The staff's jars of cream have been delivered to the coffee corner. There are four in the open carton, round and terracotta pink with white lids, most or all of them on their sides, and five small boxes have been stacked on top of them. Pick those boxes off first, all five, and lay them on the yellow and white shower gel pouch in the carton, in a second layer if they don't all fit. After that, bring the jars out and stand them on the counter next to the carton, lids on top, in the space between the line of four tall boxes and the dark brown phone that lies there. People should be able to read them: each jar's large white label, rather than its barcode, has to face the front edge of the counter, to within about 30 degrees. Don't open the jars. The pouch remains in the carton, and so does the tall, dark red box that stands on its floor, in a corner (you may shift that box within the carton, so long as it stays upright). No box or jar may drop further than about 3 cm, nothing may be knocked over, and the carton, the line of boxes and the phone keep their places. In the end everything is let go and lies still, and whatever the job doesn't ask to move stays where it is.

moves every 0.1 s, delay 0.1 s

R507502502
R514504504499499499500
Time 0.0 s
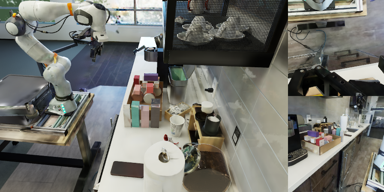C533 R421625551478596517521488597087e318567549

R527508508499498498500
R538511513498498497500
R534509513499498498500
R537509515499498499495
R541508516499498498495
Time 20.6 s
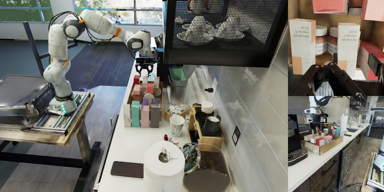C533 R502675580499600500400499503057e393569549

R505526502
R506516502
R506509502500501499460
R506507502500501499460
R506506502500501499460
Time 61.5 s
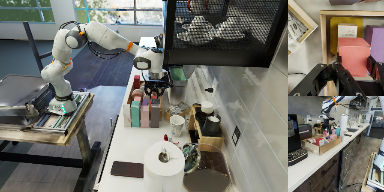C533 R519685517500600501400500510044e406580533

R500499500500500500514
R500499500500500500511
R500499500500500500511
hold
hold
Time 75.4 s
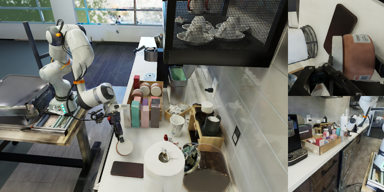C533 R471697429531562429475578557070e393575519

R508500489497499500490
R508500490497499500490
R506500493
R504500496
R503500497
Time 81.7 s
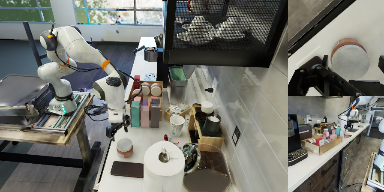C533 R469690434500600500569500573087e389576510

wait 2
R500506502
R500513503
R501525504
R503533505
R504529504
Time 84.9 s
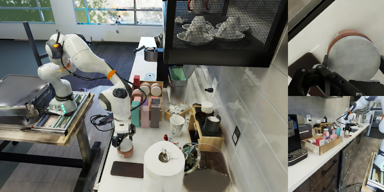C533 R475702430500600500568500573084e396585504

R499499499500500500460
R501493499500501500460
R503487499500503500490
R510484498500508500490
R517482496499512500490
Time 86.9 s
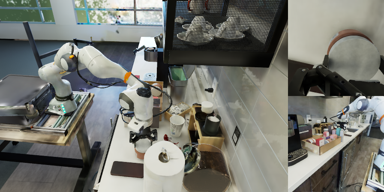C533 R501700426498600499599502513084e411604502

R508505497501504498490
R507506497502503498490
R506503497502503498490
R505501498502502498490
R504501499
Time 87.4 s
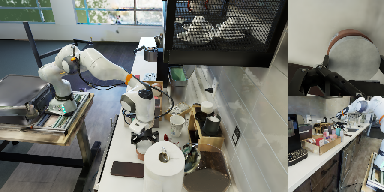C533 R502702426498600499600502509084e413607501

R503501499
R503501499
R502501499
R502501499
hold
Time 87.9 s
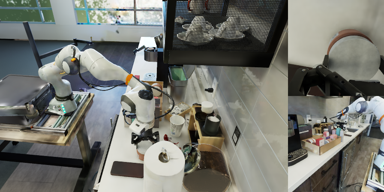C533 R503702425499600500600501508084e413608501

hold
hold
hold
hold
hold
R499500500500499500514
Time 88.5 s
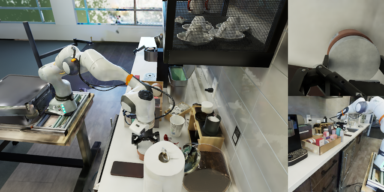C533 R503702425500600500600500508084e413609501

hold
hold
hold
hold
hold
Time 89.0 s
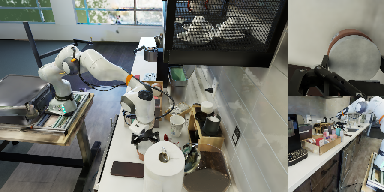C533 R503702425500600500600500508087e413609501

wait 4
R500494501
R500489501
R499481501
R498475502
R493469510500498500500
R489465518500497501500
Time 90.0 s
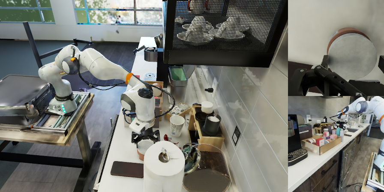C533 R504698425500600500600500509087e412607501

R484464535500490501500
R480463550500484502500
R478466557500481502500
R477469557499480502500
R477475550498481501500
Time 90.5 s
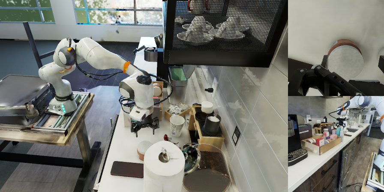C533 R502686436501600502597499524087e408595507

R477478547498481501500
R478479545498481500500
R479481542497482500500
R481480543497483500500
R481480544497483500500
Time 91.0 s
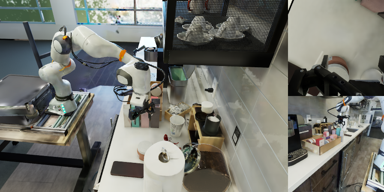C533 R498677453500600503589499546087e401582515

R482479546497483500500
R485485533497488499500
R485486533497489499500
R486487534497489499500
R486486540497488499500
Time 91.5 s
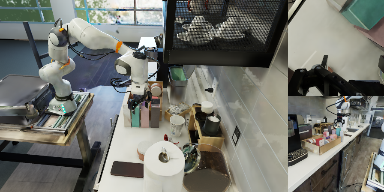C533 R496671468499600503579499561087e394574523

R488489532496491499500
R489489534496492499500
R490490536496493499500
R490490541497493499500
R491492532497495499500
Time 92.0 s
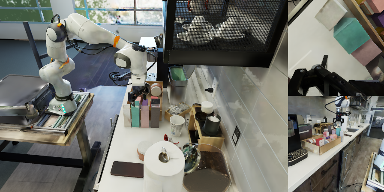C533 R494667482499600503571499570087e389569528

R492494533496497499500
R493495535496499499500
R495497541496501499500
R495497532497502498500
R496499534497501498500
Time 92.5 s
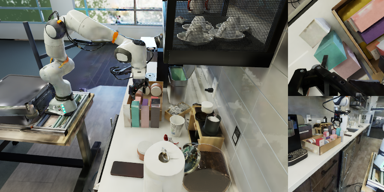C533 R493665497498600503567499574087e385566533

R496500535497500498500
R498502541497500498500
R498501532497501498500
R499502534497499498500
R499503535497497498500
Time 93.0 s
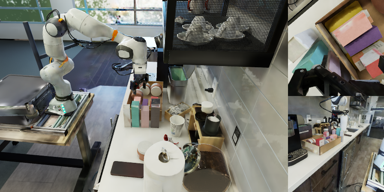C533 R494666511498600503565499576087e383565537

R500505540497495498500
R500504531497496498500
R500504532497495498500
R501505533496493498500
R502506538496491498500
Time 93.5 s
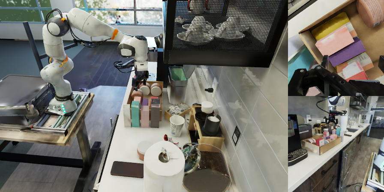C533 R495668526498600503558499581087e383565540

R501505529497493498500
R502507530497491497500
R504509531497489497500
R505511537498487498500
R505509529498489498500
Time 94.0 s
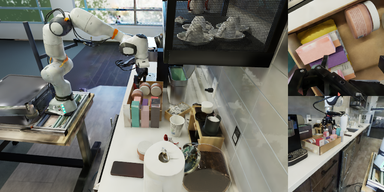C533 R496670540498600502548499588087e383565542

R506510531498488498500
R508511532498487498500
R509513537498485498500
R509511529498488498500
R510510531498488498500
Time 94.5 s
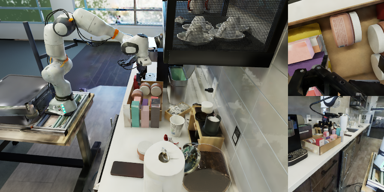C533 R497673554498600502532499595087e385566544

R512510533499488497500
R514510537499487497500
R513508530499490498500
R513508527499492498500
R514507524499493498500
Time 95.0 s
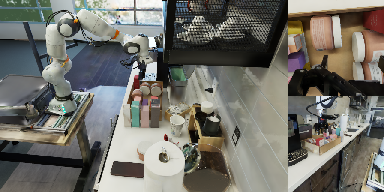C533 R498677568498600501517499598087e389567546

R514507522499494498500
R513506520499495498500
R512505517499496498500
R511503511498497497500
R510503509498498497500
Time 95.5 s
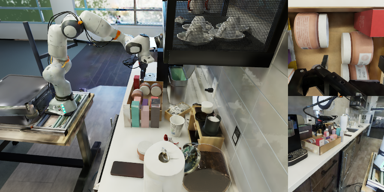C533 R499679575498600501512499599087e392569548

R510502508499499497500
R509502509
R510502510
R509503511
R509503509
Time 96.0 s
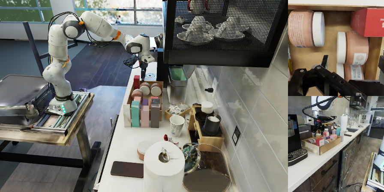C533 R500680578498600501509499600087e393569548

R509502506
R509501503498502498500
R508500502498502498500
R508500501498502498500
R507500501498502498500
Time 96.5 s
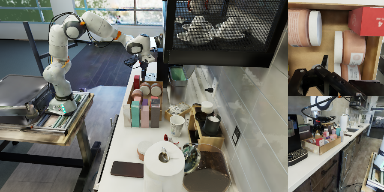C533 R501681580498600501509499600087e394570548

R506500501
R504501501
R502501500
hold
R501500498
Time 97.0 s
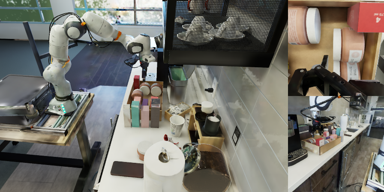C533 R502681581500600500510500599087e395570549

hold
hold
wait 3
R499508500
R499517500
R499531500
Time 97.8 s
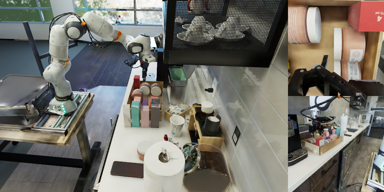C533 R503681580500600500510500599087e396571549

R497542500
R496543499
R495540499
R496526499
R496514499
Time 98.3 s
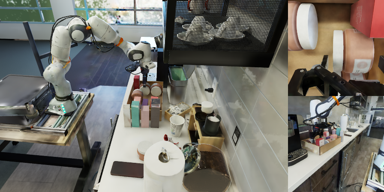C533 R503695580500600500510500600087e401574549

R496506499500500500460
R496503499500500500460
R496502499500501500460
R496502499500500500460
R496502499500501500460
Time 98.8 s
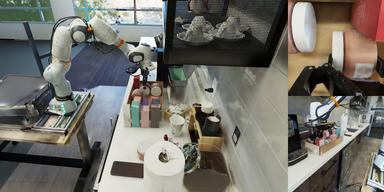C533 R503697580500600500510500600071e402575549

R496502499500501500460
R496494499500501500460
R496485499
R497467499
R498448499
R498427497
